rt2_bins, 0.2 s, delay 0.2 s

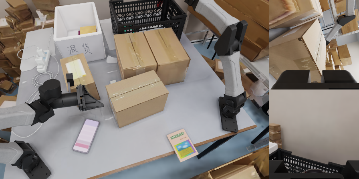R 646 -320 381, 97 26 1, 26 -96 11, 36. L 116 141 175, 5 -98 -21, -33 -22 92, 0. Camera -248 83 766, 56 -14 -81, -25 -97 0

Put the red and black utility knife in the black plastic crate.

0 136 130 109 127 134 128 205 128 128 128 128 128 128 255
